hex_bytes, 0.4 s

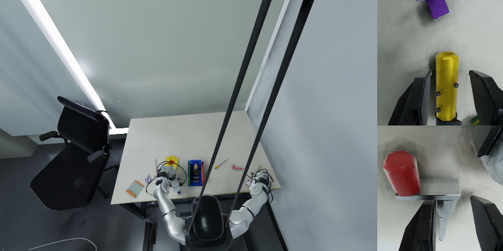R 458 1079 413, 15 92 36, -86 -6 51, 27. L -120 1065 359, 6 99 -15, -91 -1 -41, 33. Camera 1094, -1 76 65, 100 2 0

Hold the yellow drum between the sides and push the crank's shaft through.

7ED7F07FD7FC7FC800BA6800809847800800800A69
